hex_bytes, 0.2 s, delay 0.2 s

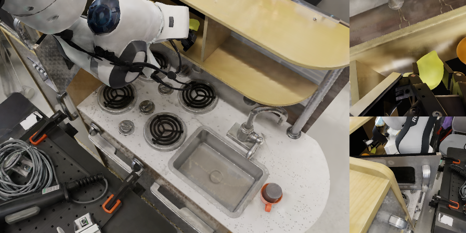R 33 639 629, 45 69 57, -61 -24 76, 35. Camera 913, 0 87 50, 100 0 0

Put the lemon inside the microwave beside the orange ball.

8017FE7EF8067F97F7639
